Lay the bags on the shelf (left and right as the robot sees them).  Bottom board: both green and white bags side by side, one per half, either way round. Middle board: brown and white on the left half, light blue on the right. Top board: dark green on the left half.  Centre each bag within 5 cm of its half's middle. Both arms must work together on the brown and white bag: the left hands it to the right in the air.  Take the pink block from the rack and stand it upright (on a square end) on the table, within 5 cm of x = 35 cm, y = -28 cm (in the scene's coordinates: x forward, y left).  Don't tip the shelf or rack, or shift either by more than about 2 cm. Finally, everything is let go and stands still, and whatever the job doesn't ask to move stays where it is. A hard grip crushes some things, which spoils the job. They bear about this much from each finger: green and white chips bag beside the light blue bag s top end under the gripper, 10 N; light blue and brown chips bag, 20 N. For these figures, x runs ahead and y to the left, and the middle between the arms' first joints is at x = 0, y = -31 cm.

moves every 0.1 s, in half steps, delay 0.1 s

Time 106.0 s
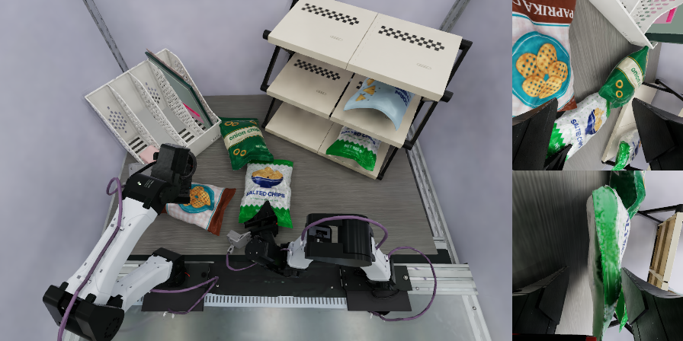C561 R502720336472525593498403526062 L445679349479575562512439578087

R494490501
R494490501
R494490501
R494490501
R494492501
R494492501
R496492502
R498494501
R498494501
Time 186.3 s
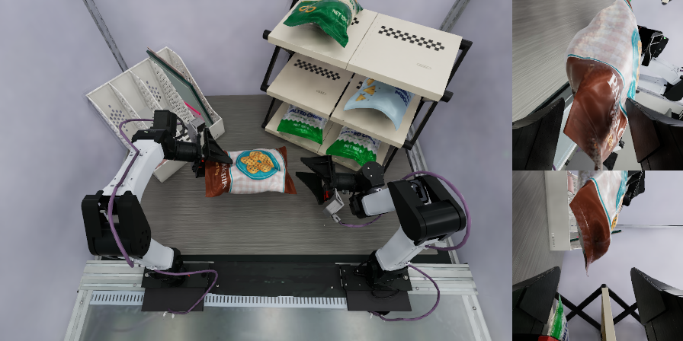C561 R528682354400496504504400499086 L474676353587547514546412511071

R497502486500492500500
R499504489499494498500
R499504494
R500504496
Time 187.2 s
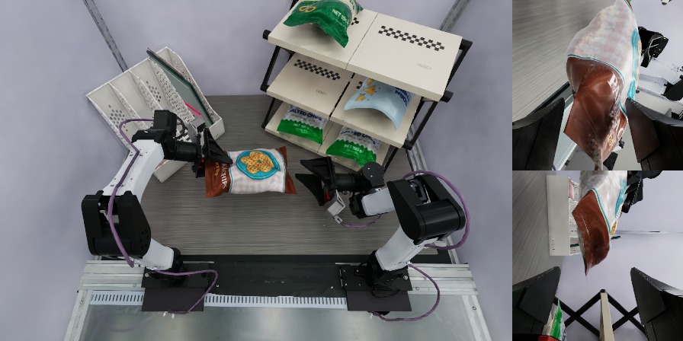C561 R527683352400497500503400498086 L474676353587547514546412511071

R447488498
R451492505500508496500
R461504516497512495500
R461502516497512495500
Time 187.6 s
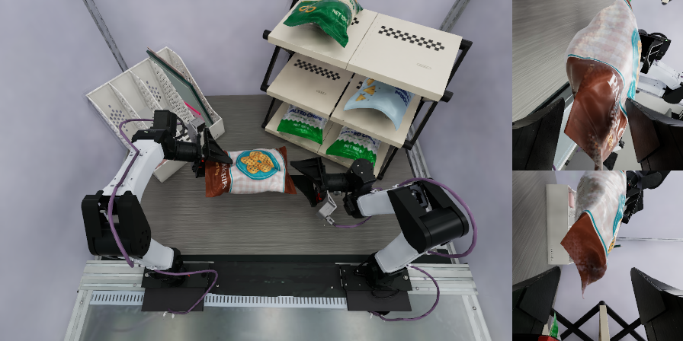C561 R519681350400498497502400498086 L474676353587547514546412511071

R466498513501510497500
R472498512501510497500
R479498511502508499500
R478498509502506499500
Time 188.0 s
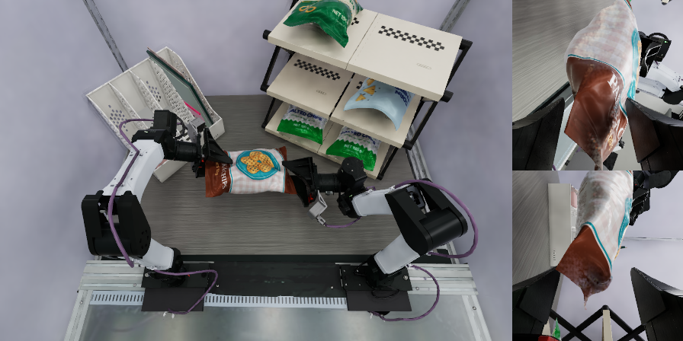C561 R513682351400500500500400499086 L474676353587547514546412511071

R480498508502506499500
R480502508
R480506508
R484506508
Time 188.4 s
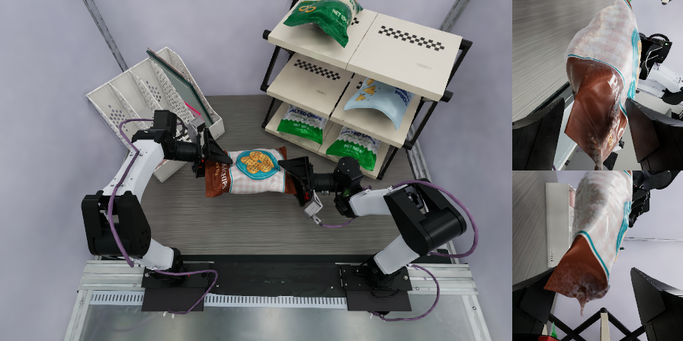C561 R511681351400500500500400498086 L474676353587547514546412511071

R490506507
R495504507
R496504506
R496504505
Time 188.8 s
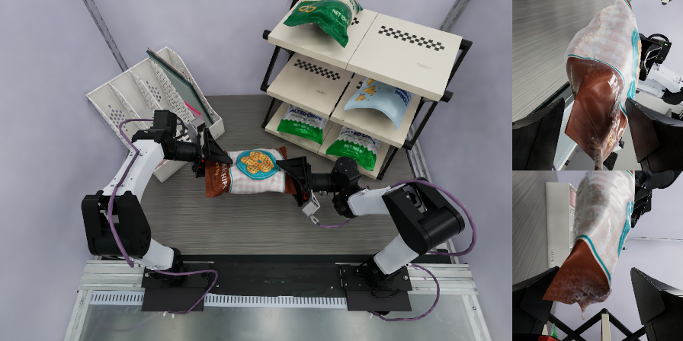C561 R510682351400500501500400499086 L474676353587547514546412511071

R496504505
R496504505
R496504505
R496504505
R496502505
R497500504
hold
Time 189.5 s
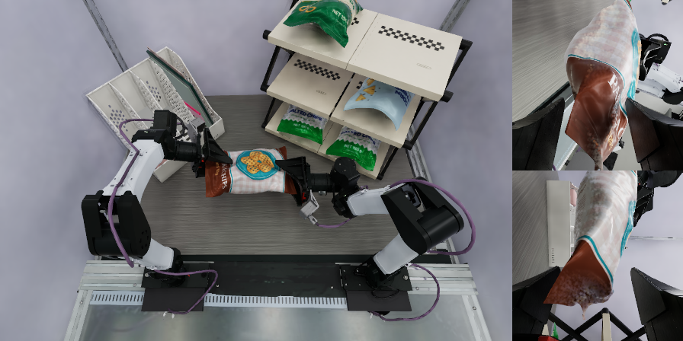C561 R510682352400500502500400499086 L474676353587547514546412511071

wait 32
R492500497
R486502498
R481502498
R481504503
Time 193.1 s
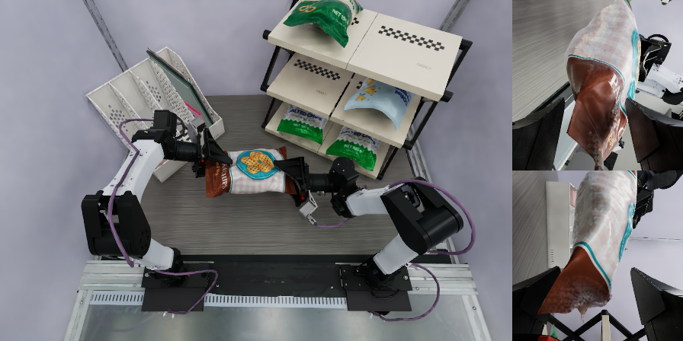C561 R508682351400500501500400498086 L474676353587547515546412511070

R481506503
R480506501
R483504502
R487502502
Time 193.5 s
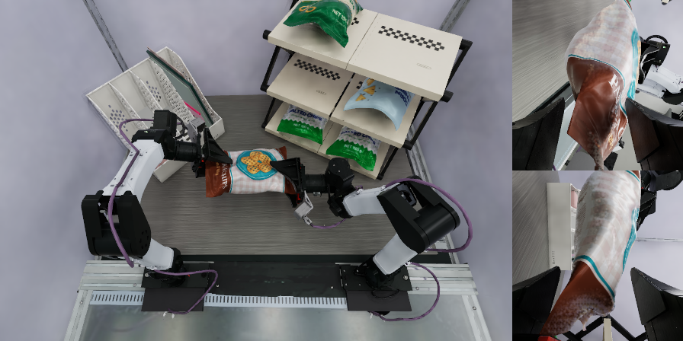C561 R506683351400501502499400499086 L474676353587547515546412511070

R495500503
R497498504503500501460
R499498503504500503460
R499496503504500503460
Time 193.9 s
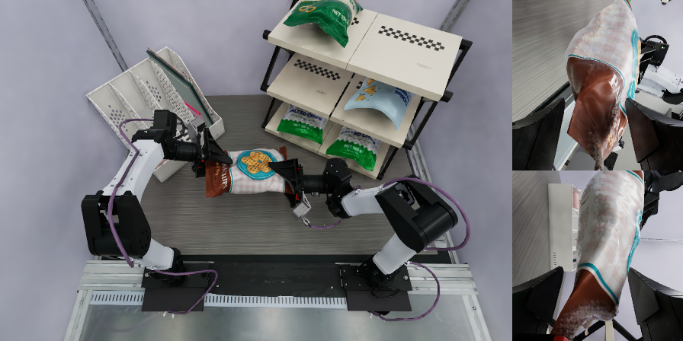C561 R505684351400502502498400500076 L474676353587547515546412510069

R499494503504500503460 L500502500500500500460
R498492501504500503460 L500502500500500500460
R498492501504500503460 L500502500499500498460
R498492501
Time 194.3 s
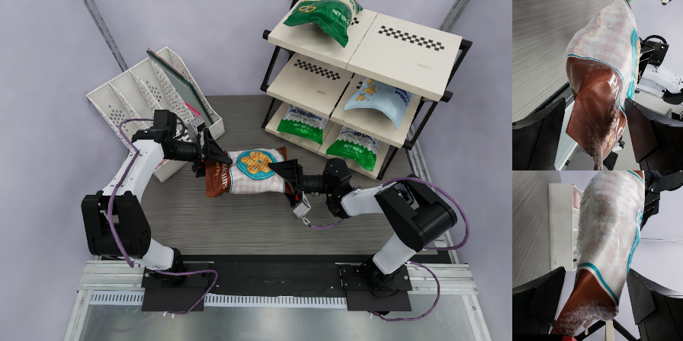C561 R505684351400502502498400500074 L474676353587547515546412510068

R499492503
R498492501
R498494501
R498494501
R498494501
R499492503
R498492501
R498494501
R498492501
R498492501
R498494501
R498494501
R498492501 L501502497497502499519
R500494500 L501502497497502499519
R500492500 L501502497498502501518
R500492500 L499504498
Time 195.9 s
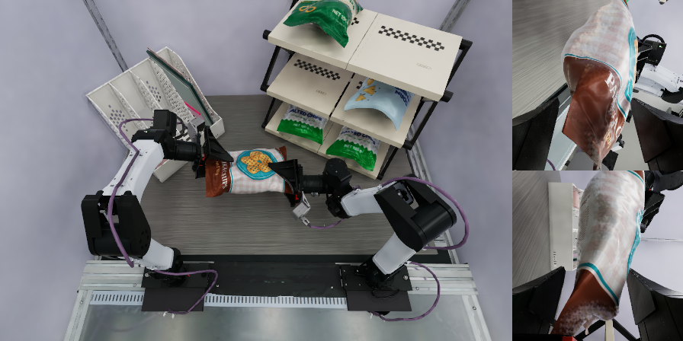C561 R505684352400502503498400500074 L474675353588545514544411510086

R500492500 L497508499
R500492500 L497508499
R500492500 L497508499
R500492500 L497508499
R500492500 L497508499
R500492500 L480498497
R500492500 L463488494
R500492500 L444476491
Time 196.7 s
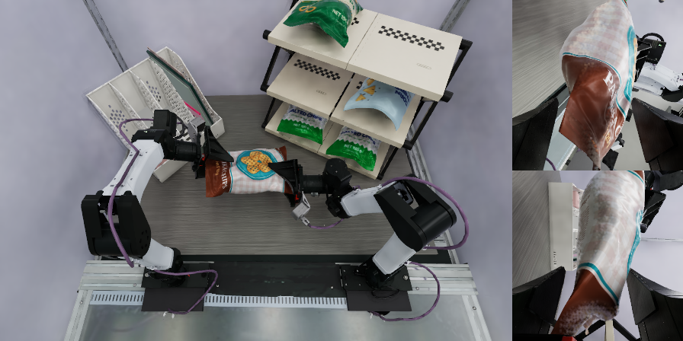C561 R505684352400501503499400499074 L474674352588546514545411509086

R500494500 L427468490
R500496500 L420464480
L420462471493504499500
L439468469493506499500
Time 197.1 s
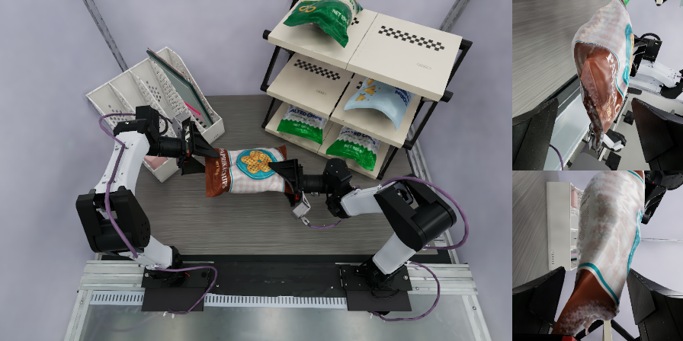C561 R504683352400501503499400498074 L463670354587547517546412508086

L441476472496502509500
L439484477500498518500
R501494506499508498490 L436496490503492532460
R503488510499514498490 L435516500505488545460
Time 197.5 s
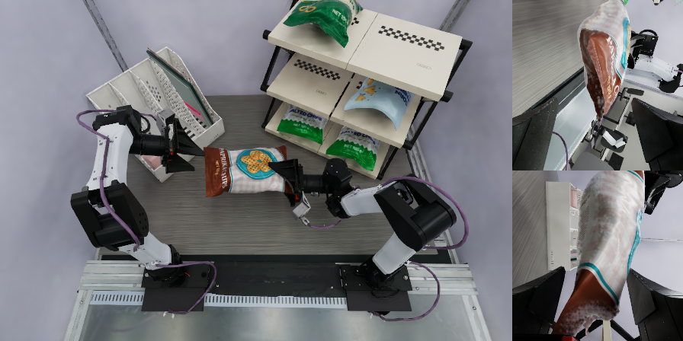C561 R504683352400501503499400498074 L453665353585549521548413506076

R505482513500522496490 L441530503502486553460
R511472517501530493490 L442534510505482558460
R516466523502538490490 L437534517506476560460
R521468527503544487490 L435536522504472561472
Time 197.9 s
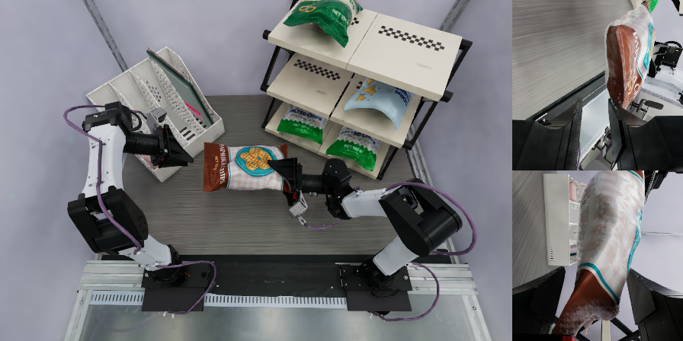C561 R504680353401502510498400499074 L447668354574562526563422506016

R525476532501550484490 L434542525502468560500
R528480537499554480490 L435548527499464559500
R534476539499558480490 L434552525498462557500
R537470542499560480490 L433550528500460556500
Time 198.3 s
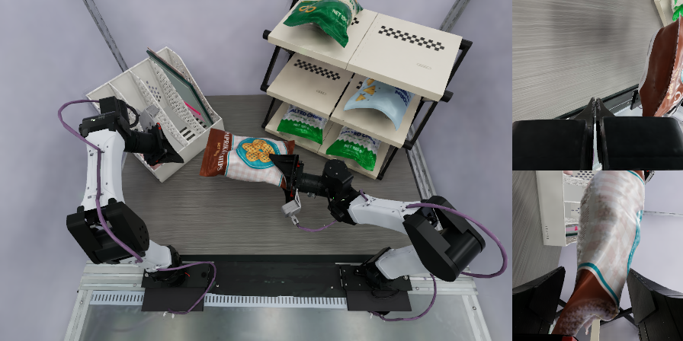C561 R506675355405506529493400499074 L440672357554576536578439511000

R543468541499560480490 L430546529502458557500
R547468539496562479490 L429542532502456557500
R551466537496562479490 L427540533504454556500
R553464533495562482490 L423536533506452555500
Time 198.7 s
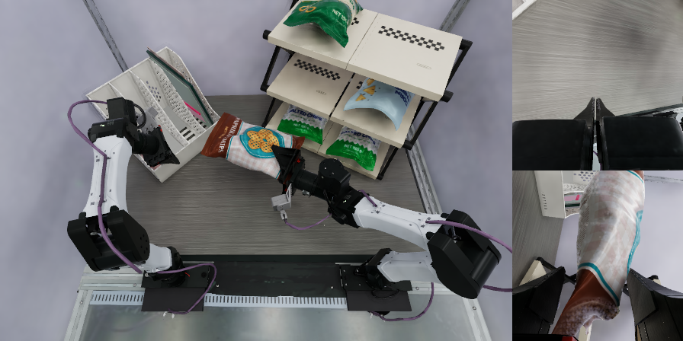C561 R509669359417515554485401504074 L434679361528586543589460523000

R557462532494562485490 L420536532507448553500
R562462529494562488490 L418532533510446554500
R560462525494560492490 L421528534513446552500
R560460521493556495490 L421524534515444551500
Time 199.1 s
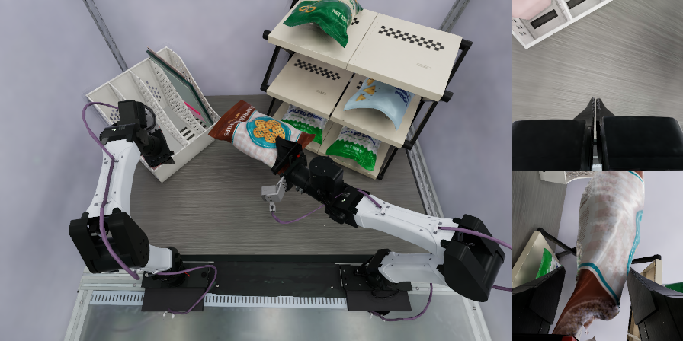C561 R512665362432522570480403510074 L429684364506588546590475536000

R556464516495550498490 L420518532517444550500
R549470513496542500490 L422512531518446547500
R541480510497532499490 L430506525516452539500
R532488506497522499490 L437504521516456535500
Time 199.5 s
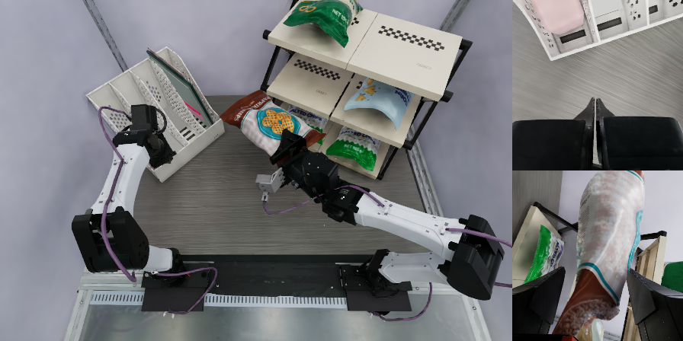C561 R517660364447524581481403516074 L423689368483585549586488550000

R522492504499516498490 L441506517514460531500
R516492501500510500490 L446510514513464529500
R512490501502508499490 L451510510509466527500
R510488502503506501490 L451508510509468527500
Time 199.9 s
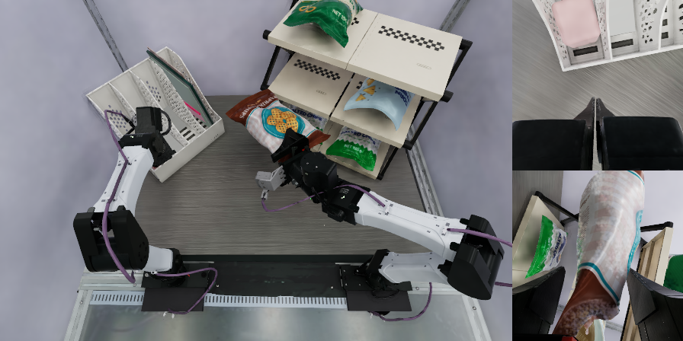C561 R519660364452526584481404519074 L419690370469581551580493559000

R510488502503506501490 L454508510509468527500
R508488503 L453510509509468527500
R508488503 L458508506507472523500
R508488503 L461504502506476520500
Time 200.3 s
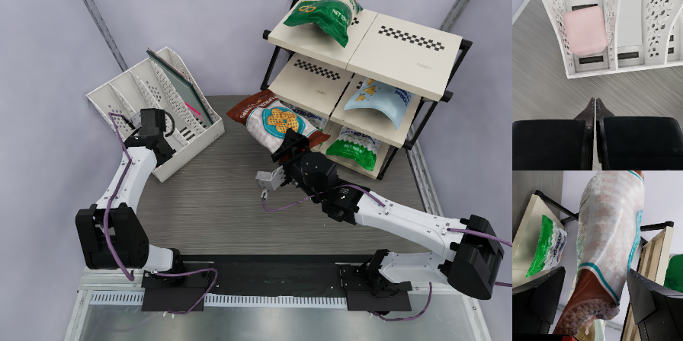C561 R519660364453526584481404519074 L416692372460577551575496566000

R508488503 L466500500504480516500
R508488503 L470500498503482514500
R507488501 L471502497503484514500
R504490500 L471502497503484514500
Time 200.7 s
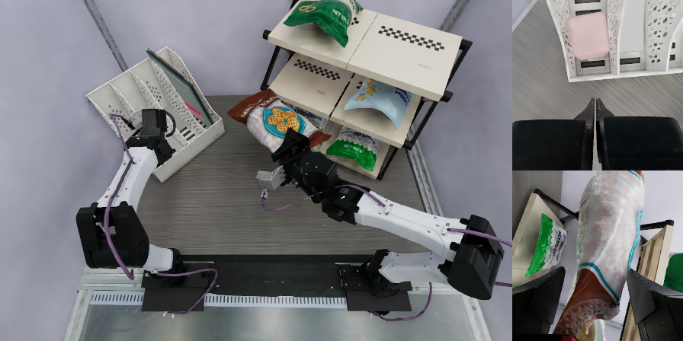C561 R520660364453526585481404519074 L416692372459575551574496567000

R504492500 L470502495501484515500
R502496499 L472502494501484515500
R502496499 L472500494500484513500
R502496499 L472502494500486513500
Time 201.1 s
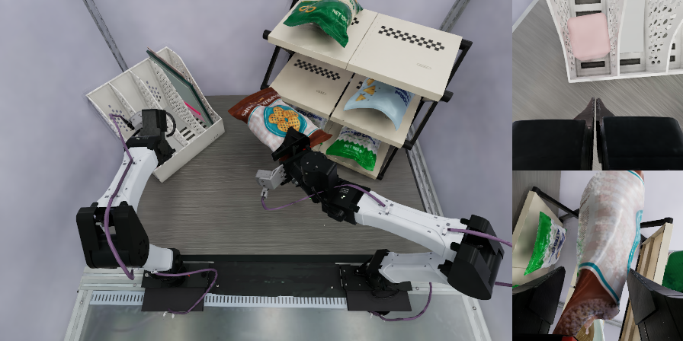C561 R520659364454525585481403518074 L415692372458575551574496567000

R502496499 L473502496500486513500
R502496499 L472502494500486513500
R502496499 L472502494500486513500
R502496499 L472502494500486513500
R502496499 L473502496500486513500
R502496499 L473502496500486513500
R502496499 L475502495500486513500
R502496499 L475502495500486513500
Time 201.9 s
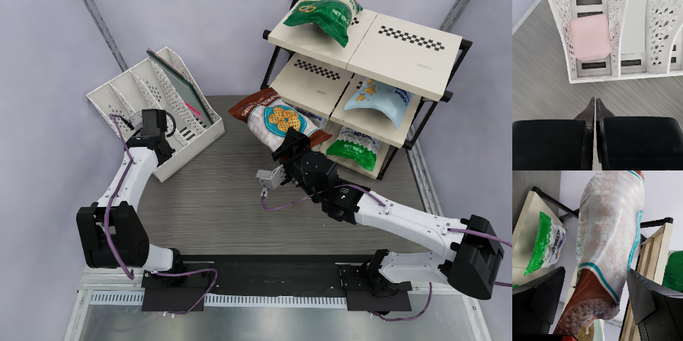C561 R520659364454525585481404518074 L415692372457575551573496568000

R502496499 L477502494499488512500
R502496499 L478502496501488511500
R502496499 L479502495501488511500
R502496499 L479502495501488511500
L479500495501488511500
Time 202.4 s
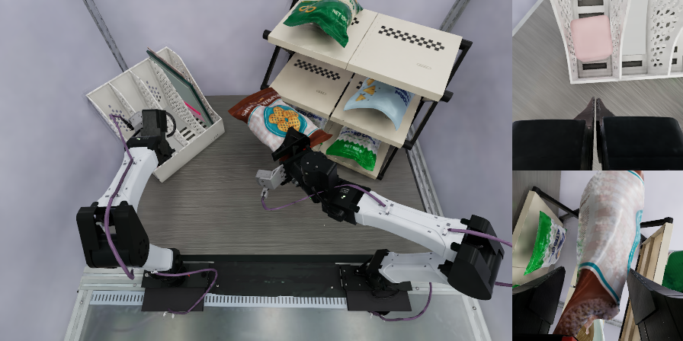C561 R520659364454525585482403518074 L415692372456575550573496568000

L478500496501490511500
L478500496499490512500
L478498496499490512500
L479498495499490512500
L478498496499490512500
R504494503497510499490 L479498495499490512500
R510486506496520500490 L479498495499490512500
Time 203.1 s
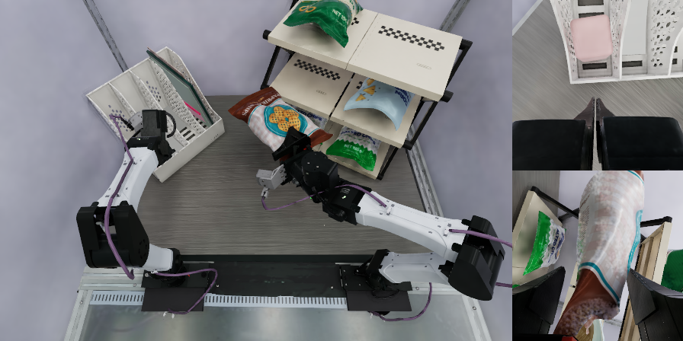C561 R520659364455525586482403518074 L415692372456575550573496569000

R515478508494532501490 L478498496499490512500
R519484511492542502490 L478498496499490512500
R525502514487550497490 L478498496499490512500
R531512516485556497490 L478498496499490512500
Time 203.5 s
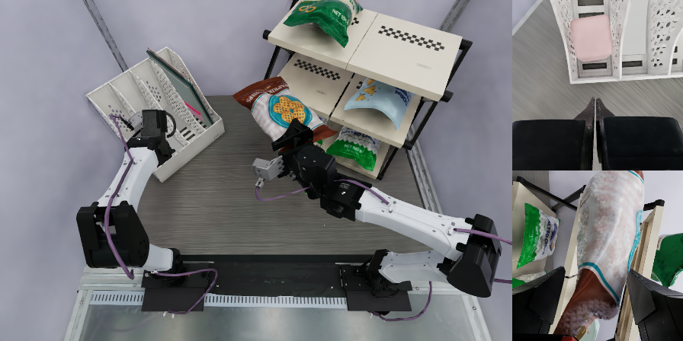C561 R522650365467522592490403520074 L415692372456575550573496569000

R536516517486560494490 L479498495499490512500
R540512516488562495490 L480498497501490511500
R541514515490562494490 L485498497500492509500
R541516515490564494490 L487500497501492506500
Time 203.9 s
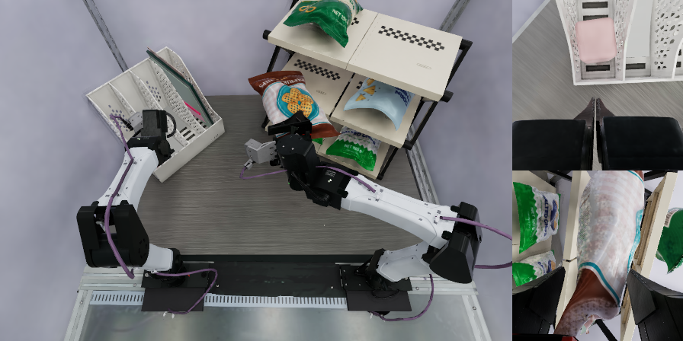C561 R524646368492526596499403526074 L413692372453573549572498570000

R537516524491564491490 L490500498500494504500
R535516534492564488490 L490500498500494504500
R535522554492560484490 L490500498500494504500
R537526568489556479490 L490498498500494504500
